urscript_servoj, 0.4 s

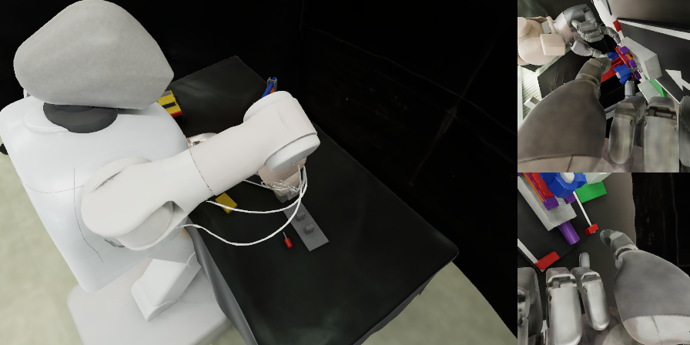R joints 113 -12 -72 95 84 -21 5, 477 -94 45, 42 75 -51, 14 50 85, 35, tips -47 -75 200, -44 -117 199, -22 -78 97, -3 -80 91, 16 -85 80. L joints 5 -41 40 109 -87 -38 -12, 359 52 62, 39 -84 -37, 83 49 -24, 39, tips -46 73 197, -45 122 197, -25 78 97, -3 80 93, 15 86 83. Camera -18 -594 950, 36 49 -79, 80 -61 -1
servoj([1.9753, -0.2161, -1.2595, 1.6533, 1.4662, -0.3665, 0.0816]) # right
rq_move(162) # right
set_thumb([-0.047, -0.075, 0.200]) # right
set_index([-0.044, -0.117, 0.199]) # right
set_middle([-0.022, -0.078, 0.097]) # right
set_ring([-0.003, -0.080, 0.091]) # right
set_little([0.016, -0.085, 0.080]) # right
servoj([0.0800, -0.7236, 0.6988, 1.8947, -1.5239, -0.6609, -0.2161]) # left
rq_move(152) # left
set_thumb([-0.046, 0.073, 0.197]) # left
set_index([-0.045, 0.122, 0.197]) # left
set_middle([-0.025, 0.078, 0.097]) # left
set_ring([-0.003, 0.080, 0.093]) # left
set_little([0.015, 0.086, 0.083]) # left

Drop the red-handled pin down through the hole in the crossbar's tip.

servoj([2.0137, -0.2852, -1.3133, 1.6767, 1.2733, -0.3955, 0.0690]) # right
rq_move(157) # right
set_index([-0.044, -0.117, 0.198]) # right
rq_move(147) # left
set_thumb([-0.046, 0.074, 0.197]) # left
